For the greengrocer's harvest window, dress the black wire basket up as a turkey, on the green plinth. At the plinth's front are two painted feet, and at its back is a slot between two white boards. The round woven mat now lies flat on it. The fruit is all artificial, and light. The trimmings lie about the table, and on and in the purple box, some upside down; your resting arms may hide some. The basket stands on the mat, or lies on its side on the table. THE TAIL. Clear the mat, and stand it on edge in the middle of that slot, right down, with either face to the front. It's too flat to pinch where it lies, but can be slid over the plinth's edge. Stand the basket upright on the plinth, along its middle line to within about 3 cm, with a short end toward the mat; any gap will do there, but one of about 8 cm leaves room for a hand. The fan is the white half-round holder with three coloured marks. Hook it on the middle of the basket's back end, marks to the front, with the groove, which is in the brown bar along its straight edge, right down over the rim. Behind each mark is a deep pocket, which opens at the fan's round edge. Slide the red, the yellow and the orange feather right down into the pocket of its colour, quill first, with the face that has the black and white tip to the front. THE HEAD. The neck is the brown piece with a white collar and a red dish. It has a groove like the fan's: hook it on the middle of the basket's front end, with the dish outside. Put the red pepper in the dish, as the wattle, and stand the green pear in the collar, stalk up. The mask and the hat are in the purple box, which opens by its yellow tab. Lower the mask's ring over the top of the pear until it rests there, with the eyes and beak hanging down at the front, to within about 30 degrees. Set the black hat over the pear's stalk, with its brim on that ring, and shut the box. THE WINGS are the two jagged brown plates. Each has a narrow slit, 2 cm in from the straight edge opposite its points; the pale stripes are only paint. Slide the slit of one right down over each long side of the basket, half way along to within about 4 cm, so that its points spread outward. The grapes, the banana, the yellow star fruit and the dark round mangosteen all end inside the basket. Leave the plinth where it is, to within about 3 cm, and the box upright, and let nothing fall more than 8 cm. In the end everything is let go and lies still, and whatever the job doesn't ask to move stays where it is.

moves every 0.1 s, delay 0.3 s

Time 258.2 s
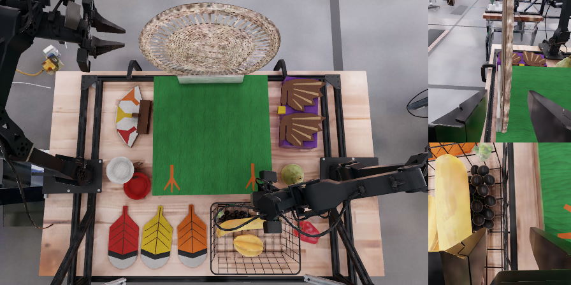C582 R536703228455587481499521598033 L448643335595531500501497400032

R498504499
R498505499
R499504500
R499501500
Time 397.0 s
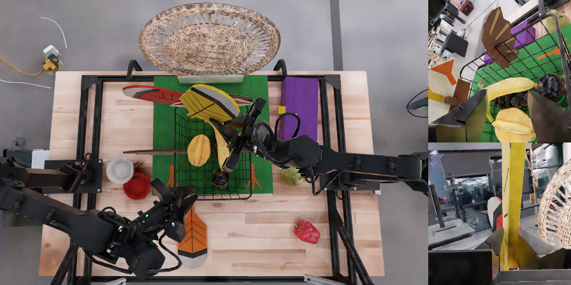C582 R501634283412488546545514588006 L491662236576545547499573431032

L492507486503509506500
L498500496
hold
hold
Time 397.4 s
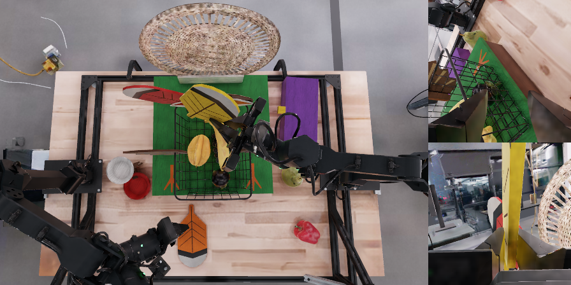C582 R501634283412488546545514588006 L483672214574564521451572451032

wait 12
L502506500501501503500
L506522500505506511500
L510541501509512522500
L510558503511518531500
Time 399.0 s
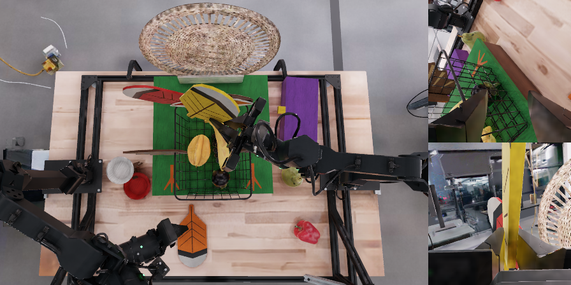C582 R501634283412488546545514588006 L484672214574564521451572451032

L506568506508521537500
L501569508503522539500
L496564509498521538500
L492555508493518533500
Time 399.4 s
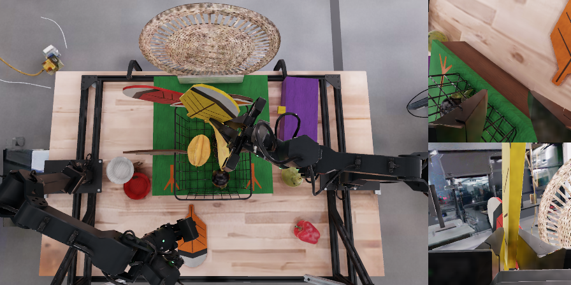C582 R501634283412488546545514588006 L487690216552583517423555469032

L492542507492513525500
L495524503494508515500
L498509500497503506500
hold
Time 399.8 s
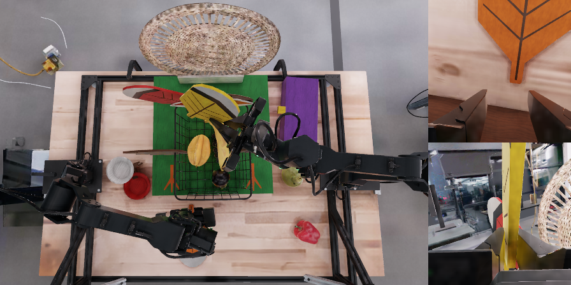C582 R501634283412488546545514588006 L485714220509600504401509491032

hold
hold
hold
hold
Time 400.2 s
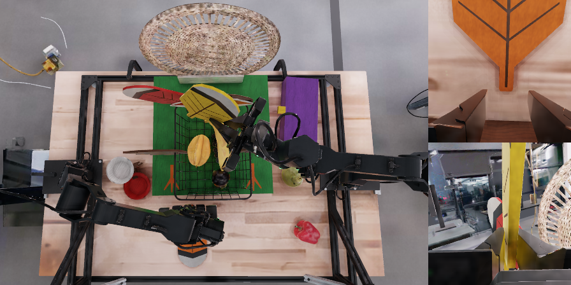C582 R501634283412488546545514588006 L484718220500600500400500496032

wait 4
R502497504502496497495
R504493507503492494495
R503493507502493495495
R503493507502493495495
R503493508502492494495
R504491510502490493495
R503493506502493495495
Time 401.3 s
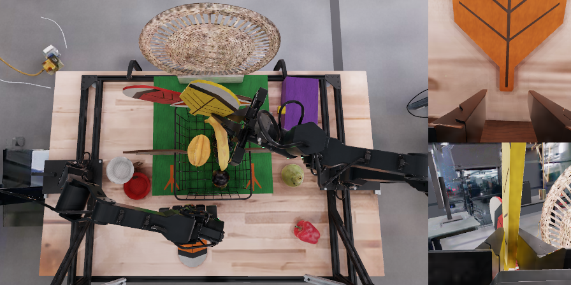C582 R503632287408493538538509592006 L484718220500600500400500496032

R503494507501494496495
R503494509501493495495
R504492511501492494495
R503494509501493494495
